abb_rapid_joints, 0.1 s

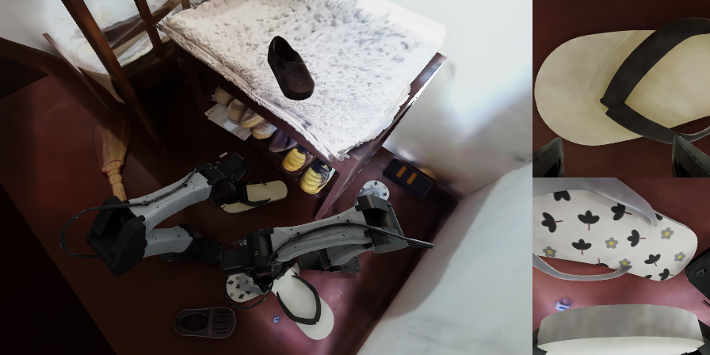R joints 102 81 58 -76 -8 57, -63 -50 112, -10 -19 -98, 70 -71 6, 70. L joints -37 67 39 -48 -2 -49, 181 104 75, 22 -11 -97, 20 -97 16, 68. Camera -154 -14 871, 47 1 -88, 6 -100 2
T_ROB_R: MoveAbsJ [102.1,81.1,58.2,-76.5,-8.0,57.3], vmax, fine, tool0;
T_ROB_R: g_MoveTo 70.0;
T_ROB_L: MoveAbsJ [-36.9,67.3,39.1,-47.8,-2.3,-49.2], vmax, fine, tool0;
T_ROB_L: g_MoveTo 67.8;

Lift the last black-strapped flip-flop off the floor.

T_ROB_R: MoveAbsJ [107.0,83.4,56.1,-77.3,-8.8,49.3], vmax, fine, tool0;
T_ROB_R: g_MoveTo 28.8;
T_ROB_L: MoveAbsJ [-35.6,69.4,41.4,-47.0,-1.9,-49.5], vmax, fine, tool0;
T_ROB_L: g_MoveTo 68.5;
